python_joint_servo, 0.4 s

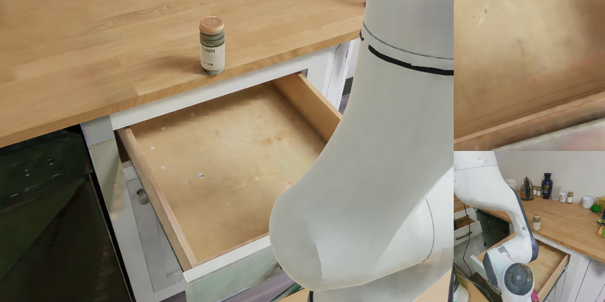R joints -6 7 -48 -165 53 150 -40, 158 -204 -123, 13 32 -94, -30 -89 -35, 0. Camera -171 270 595, 61 -30 -73, -45 -89 0
arm.servo_j([-0.104, 0.126, -0.831, -2.883, 0.920, 2.623, -0.698])
arm.gripper.move(0.000)

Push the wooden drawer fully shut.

arm.servo_j([-0.120, 0.186, -0.735, -2.819, 1.159, 2.573, -0.847])
